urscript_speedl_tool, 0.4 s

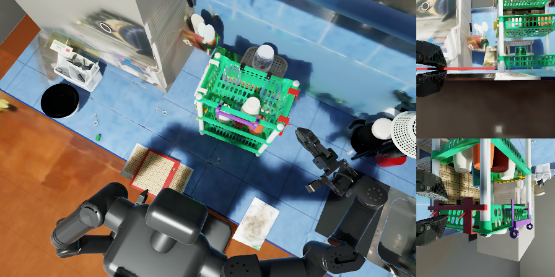R 349 1007 315, -61 1 79, -1 -100 1, 25. L -310 1413 119, 41 1 91, -2 100 0, 4. Camera 1435, 0 96 27, 100 0 0

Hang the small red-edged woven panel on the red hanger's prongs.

speedl(in_tool([0.000, 0.000, 0.000, 0.00, 0.00, 0.00]), a=5) # right
rq_move(185) # right
speedl(in_tool([0.000, -0.082, 0.018, 0.00, 0.00, 0.00]), a=5) # left
rq_move(255) # left
